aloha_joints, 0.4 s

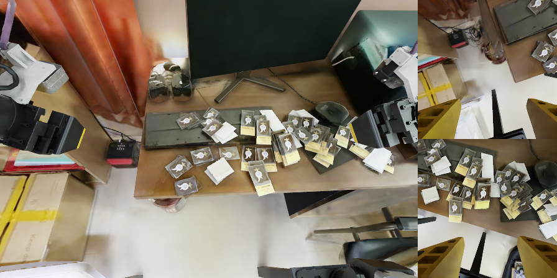R joints -8 71 82 -77 -12 -23, 260 -312 253, 41 15 -90, 31 -95 -2, 58. L joints -11 76 83 -74 3 8, 276 250 239, 36 -12 -92, -33 -94 0, 72. Camera 68 3 545, 51 -6 -86, -5 -100 4
[-0.188, 1.324, 1.442, -1.296, 0.052, 0.141, 0.76, -0.133, 1.241, 1.423, -1.342, -0.206, -0.399, 0.62]

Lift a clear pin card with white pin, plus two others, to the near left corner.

[-0.374, 1.418, 1.366, -1.160, 0.032, 0.130, 0.76, -0.044, 1.194, 1.295, -1.255, -0.317, -0.546, 0.60]
